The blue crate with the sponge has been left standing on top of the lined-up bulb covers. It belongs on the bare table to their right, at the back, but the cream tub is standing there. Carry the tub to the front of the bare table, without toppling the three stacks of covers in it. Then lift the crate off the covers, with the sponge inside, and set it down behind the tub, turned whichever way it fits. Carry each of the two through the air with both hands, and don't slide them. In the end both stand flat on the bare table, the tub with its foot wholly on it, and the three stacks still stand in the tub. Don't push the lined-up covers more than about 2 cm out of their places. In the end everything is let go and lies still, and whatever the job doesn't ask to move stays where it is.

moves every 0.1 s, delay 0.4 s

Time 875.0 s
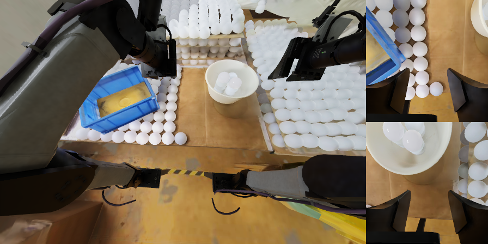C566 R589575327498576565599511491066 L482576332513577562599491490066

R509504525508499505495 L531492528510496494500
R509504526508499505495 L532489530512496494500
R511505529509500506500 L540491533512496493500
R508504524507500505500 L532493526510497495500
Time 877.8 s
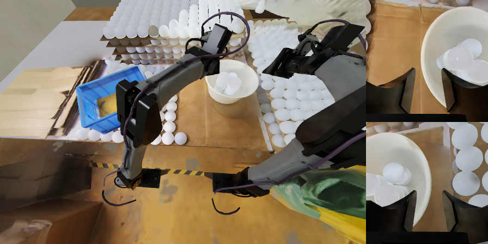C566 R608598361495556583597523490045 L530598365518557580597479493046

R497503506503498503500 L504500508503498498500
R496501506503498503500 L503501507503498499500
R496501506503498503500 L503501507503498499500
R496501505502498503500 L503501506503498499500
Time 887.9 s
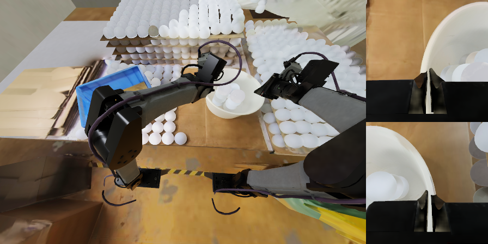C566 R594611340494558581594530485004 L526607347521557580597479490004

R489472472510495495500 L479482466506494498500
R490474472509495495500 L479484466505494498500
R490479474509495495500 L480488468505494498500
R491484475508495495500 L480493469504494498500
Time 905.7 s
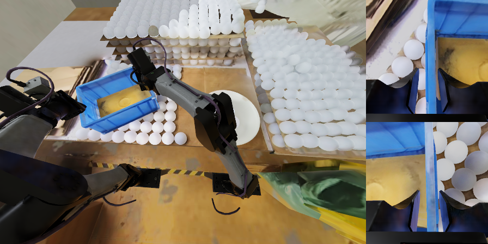C566 R448609354455556569588517543031 L374603316464554576588492547030

R497501503503499500500 L504514497497498498500
R498501503503499500500 L504514497497498498500
R498502504 L504514497497498498500
R498502503502499500493 L504514497497498498493
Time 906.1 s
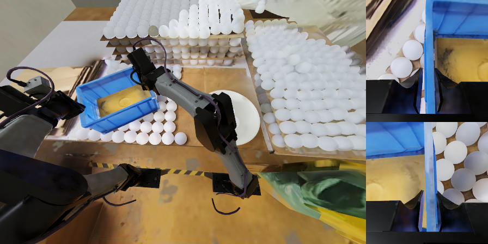C566 R448609355455556569589517543019 L374603317465554577588492546019

R498503502502499500493 L504514497497498498493
R498503502501498500489 L503513496497498498489
R497503501501498500493 L501510496498498498493
R496502500501498501494 L499506496498498499500
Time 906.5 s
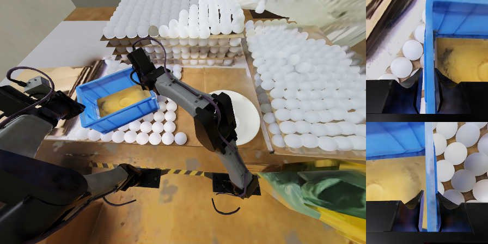C566 R448608355455555570589517543018 L374603317465554577588492546018

R496503500500499502495 L500506497498498498500
R496503500499499503495 L500506497498498498500
R496503500499499503490 L500506497498498498495
R496503500499499503490 L500506496498498498491
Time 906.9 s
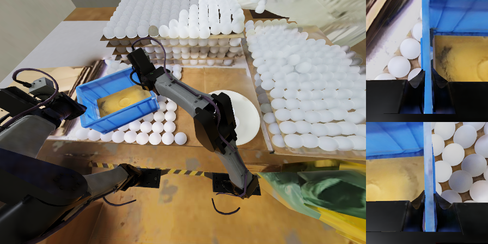C566 R448608355456555571589513544011 L375605317466554577589492545009

R496503500498499504490 L499507496498498498491
R496503500498499504490 L500506496498498498491
R496503500498500504490 L500506497498498498491
R497502501498500504490 L500506497498498498491
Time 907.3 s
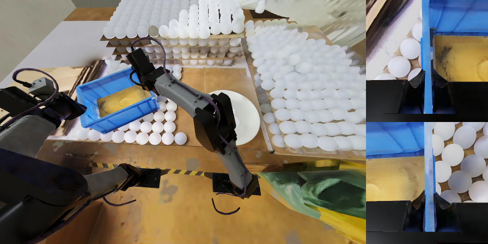C566 R448608355457555571589512545010 L375605317466554577589492545009

R497502501498500504490 L500506497498498498491
R497498500498500504490 L500502496499498498491
R497494501499500504490 L500498496499498498491
R496480500499500504490 L500484496
R496467500500500505490 L501471497500498499491
R497453500500500506490 L501457497
R497441500502500508491 L501445498503498500492
R496437502503501509491 L500442500505498501492
R495436503505501511491 L500443502508498501492
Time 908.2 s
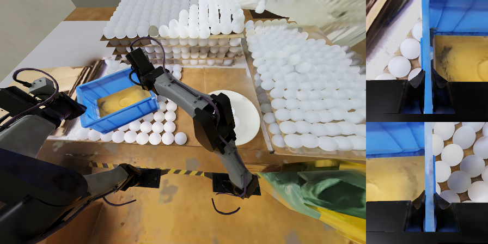C566 R448608355457556571589510545010 L375605317466555576589493545009

R496445503505501511492 L501452502508498501492
R497455502505501511492 L502460501508498501492
R496463503504500511492 L503469500507498501492
R494467504505500512492 L502471502508498501492
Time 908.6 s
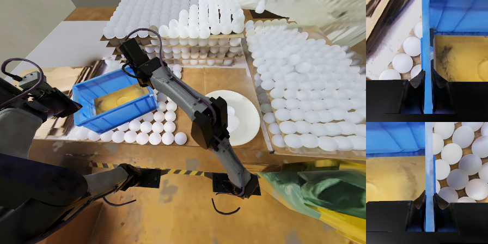C566 R448602355459560569589509545009 L375598316466559573589494546009

R494468505505500513492 L501473503508498502492
R493470505505500513492 L501475503508498502492
R496461505506501513494 L503476506510499500491
R498455506507502513495 L504476509512500500491
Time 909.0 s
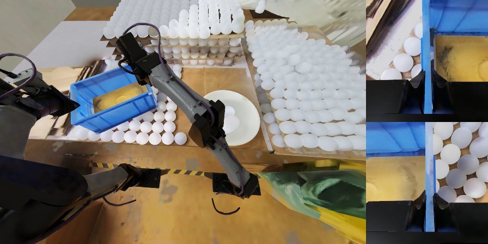C566 R448600354460561568589508545009 L375597315467560572589494546009

R498456506507502513495 L504476509512500500491
R498455506506502513494 L504476508511500499491
R499455506506502513494 L505474508511500499491
R499455506506502513494 L505474508511500499491
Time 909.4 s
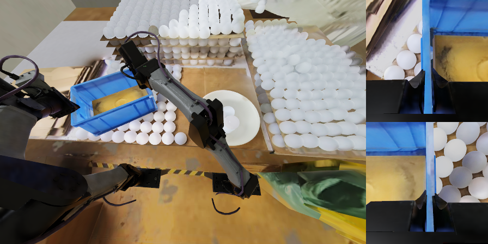C566 R446606353459563566588508547007 L374598314465562570588497547009

R499454506506502513494 L505474508511500499491
R499454506506502513494 L505474508511500499491
R499454506506502513494 L505474508511500499491
R499454506506502513494 L505474508511500499491
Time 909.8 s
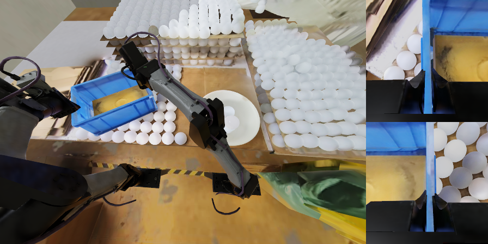C566 R446606353459562567588508547007 L374599314464562570588497547009

R499454506506502513494 L505474508511500499491
R499454506505502513494 L505475508510500499491
R499454505505502512494 L505476508510500499491
R499455504505502512494 L504480508509501499491
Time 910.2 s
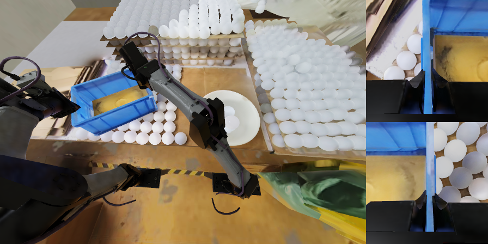C566 R446606353459562567588508547007 L374599314464562570588497547009

R500455504505502512494 L503483508508501499491
R500455504505502512494 L503483508508501499490
R499456504505502512494 L503483508508501499490
R500456504505502512494 L503483508508501499490
